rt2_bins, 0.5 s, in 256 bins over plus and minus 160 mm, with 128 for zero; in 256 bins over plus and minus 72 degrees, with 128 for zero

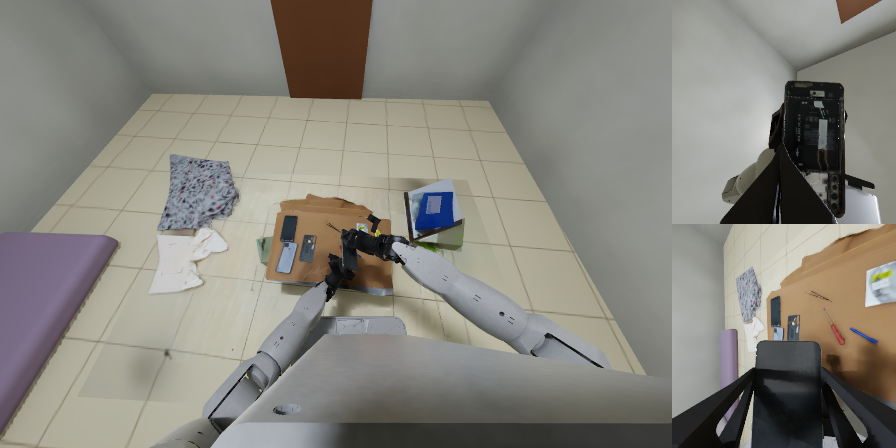R 446 7 281, 43 59 -68, -5 -74 -67, 74. L 394 -5 241, 56 -58 59, 10 75 65, 0. Base. Camera 160 61 957, 47 0 -88, 0 -100 0

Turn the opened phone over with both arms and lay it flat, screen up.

0 127 144 145 135 126 130 159 125 125 128 129 128 127 255 128 128 128
